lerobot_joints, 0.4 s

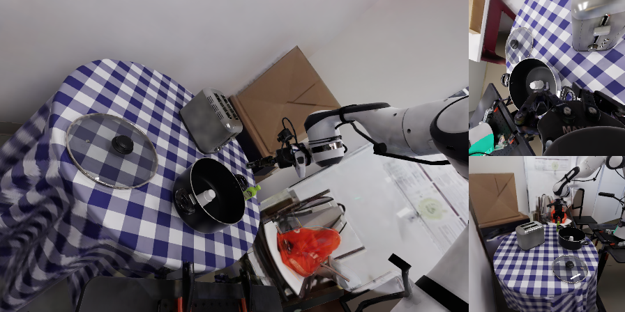R joints -5 31 -21 -110 44 117 90, 555 -128 166, 3 53 -85, 62 -68 -40, 60. Camera 69 424 512, 64 -62 -45, -14 -67 73
{"j1.pos": -4.5, "j2.pos": 30.6, "j3.pos": -20.9, "j4.pos": -110.3, "j5.pos": 44.5, "j6.pos": 116.8, "j7.pos": 90.1, "grip.pos": 68}

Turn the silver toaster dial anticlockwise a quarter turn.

{"j1.pos": -15.0, "j2.pos": 52.7, "j3.pos": -16.5, "j4.pos": -78.9, "j5.pos": 52.6, "j6.pos": 102.6, "j7.pos": 101.4, "grip.pos": 53}
